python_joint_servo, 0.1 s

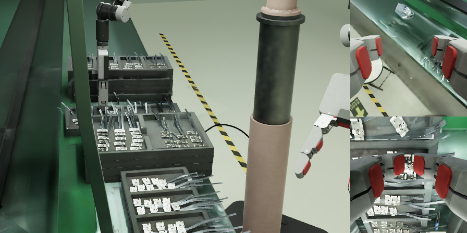R joints -108 49 -111 69 40 -40 -132, 201 -675 52, 4 -4 -100, -72 -70 0, 17. L joints -89 -93 109 -93 22 47 -29, 620 405 301, 75 0 -66, 0 -100 1, 105. Torso joints 353. Base. Camera 1570 668 890, -74 -52 -42, -58 82 0
right.servo_j([-1.891, 0.861, -1.932, 1.201, 0.699, -0.703, -2.299])
right.gripper.move(0.017)
left.servo_j([-1.551, -1.617, 1.909, -1.617, 0.383, 0.820, -0.504])
left.gripper.move(0.105)
torso.move(0.353)
base.move(0.000, 0.000, 0.000)

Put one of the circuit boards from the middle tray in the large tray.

right.servo_j([-1.886, 0.860, -1.932, 1.203, 0.699, -0.725, -2.300])
right.gripper.move(0.016)
left.gripper.move(0.106)
base.move(0.000, 0.000, -0.001)
